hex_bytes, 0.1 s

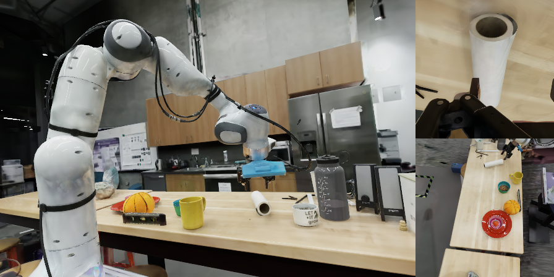R 173 182 845, 4 84 54, -100 -2 9, 75. Camera 291, 0 -4 100, 99 11 0

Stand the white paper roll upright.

7FE7FB802800800800240
